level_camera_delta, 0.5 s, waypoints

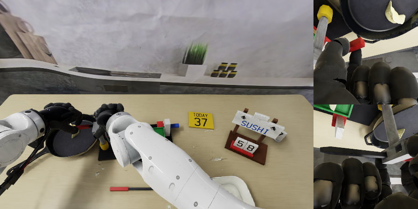R -204 480 351, -57 82 -9, 11 -3 -99, 40, tips -46 -136 188, -29 -186 189, -26 -129 97, -21 -133 86, 2 -125 79. L -276 474 354, 42 91 6, -16 0 99, 8, tips -26 139 198, -10 151 188, -20 121 110, -9 124 99, -1 121 84. Camera 615, -1 72 70, 100 1 0

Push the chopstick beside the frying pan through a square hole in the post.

R502502499500500499460t500500500i500500500 L518500502500501499492t500500500i500500500
